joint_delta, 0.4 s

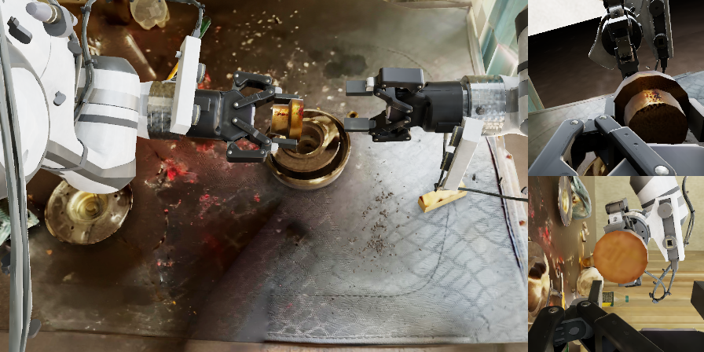R joints -35 31 38 -128 80 106 -63, 499 -30 201, 0 100 0, 1 0 100, 84. L joints -6 21 6 -131 -87 97 -15, 490 47 179, 1 -99 -17, -97 4 -25, 68. Camera 2 -1 852, 50 11 -86, 6 -99 -10

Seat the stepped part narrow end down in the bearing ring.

R503501495503499499500501 L513538476531466425509459
